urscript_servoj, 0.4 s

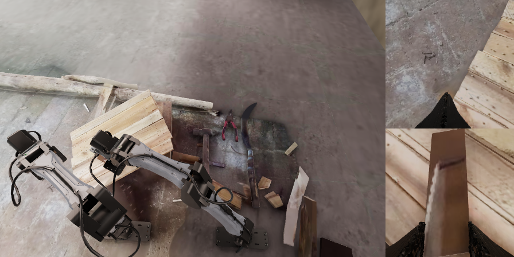R joints 67 134 136 -66 4 -2, 219 276 156, 22 37 -90, 92 -38 7, 40. L joints 57 74 72 -59 0 2, 169 493 210, 26 40 -88, 82 -57 -2, 0. Camera -144 -28 977, 55 2 -83, 6 -100 2
servoj([1.1758, 2.3459, 2.3733, -1.1568, 0.0694, -0.0414]) # right
rq_move(146) # right
servoj([0.9963, 1.2965, 1.2580, -1.0295, -0.0026, 0.0276]) # left
rq_move(255) # left

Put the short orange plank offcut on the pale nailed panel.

servoj([1.1757, 2.3848, 2.4206, -1.1708, 0.1306, -0.0406]) # right
rq_move(255) # right
servoj([0.9986, 1.2818, 1.2965, -1.0136, 0.0114, 0.0222]) # left
